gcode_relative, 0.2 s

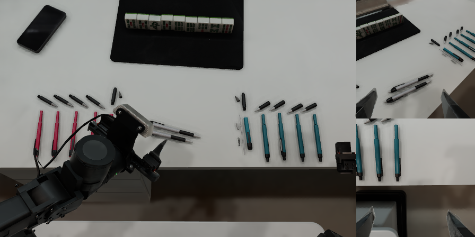R 204 -389 125, 26 -1 -97, 0 -100 1, 87. L 245 64 159, 67 -55 -50, -63 -78 1, 77. Camera 0 1 850, 37 0 -93, 0 -100 0

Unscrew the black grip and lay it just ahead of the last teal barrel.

T1 G91 G1 X0.0 Y0.0 Z0.0 A0.0 B0.0 C0.0 S87.4
T2 G91 G1 X-7.4 Y27.4 Z5.3 A-0.1 B0.4 C1.6 S81.6
